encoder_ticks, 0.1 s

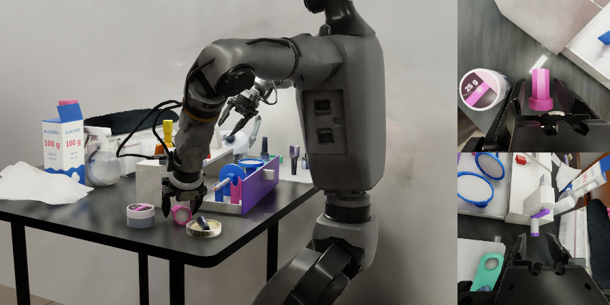R joints -59 -71 75 31 33 -41 48, 328 -166 121, 30 65 -70, 86 13 49, 34. L joints -59 89 -96 -19 -70 14 -3, 233 190 16, 39 -34 -86, -69 -73 -3, 44. Camera -322 1008 340, 47 -86 -21, -88 -48 1
1375,1245,2904,2399,2418,1583,2589,34,1378,3065,950,1836,1250,2213,2015,44

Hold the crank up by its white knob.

1375,1245,2904,2399,2418,1583,2589,33,1344,3044,959,1839,1230,2290,2009,45
